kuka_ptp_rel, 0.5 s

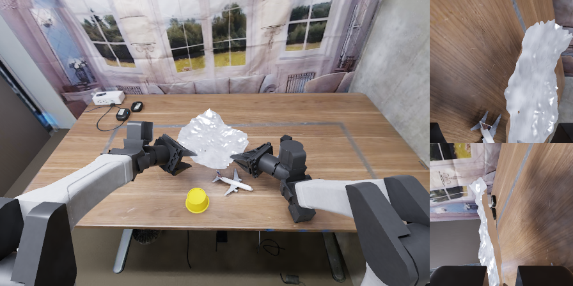R joints 12 109 53 40 -29 79, 448 -35 126, 72 65 -24, -15 -20 -97, 3. L joints -6 100 68 -11 24 -64, 436 102 131, 63 -47 -63, 44 -45 78, 41. Camera 23 15 645, 69 2 -73, 1 -100 -2

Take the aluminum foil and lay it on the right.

R: PTP_REL {A1 -5.48, A2 -1.12, A3 -2.81, A4 0.81, A5 -2.04, A6 -0.88}
R: GRIP(0.0)
L: PTP_REL {A1 2.06, A2 -6.73, A3 -1.80, A4 -6.05, A5 1.41, A6 4.06}
L: GRIP(40.5)
